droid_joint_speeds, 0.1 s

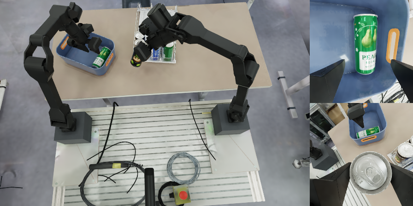R joints 57 107 111 -49 -11 12, 245 33 261, 21 68 -71, 80 -54 -27, 48. L joints -11 114 98 -75 18 16, 354 286 104, -10 -30 -95, -43 -85 32, 72. Camera -251 4 929, 35 -2 -94, -6 -100 0

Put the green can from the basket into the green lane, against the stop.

[-0.12, 0.85, 0.82, -0.48, 0.08, -0.91, 0.96, 0.00, 0.00, 0.00, 0.00, 0.00, 0.00, 0.16]
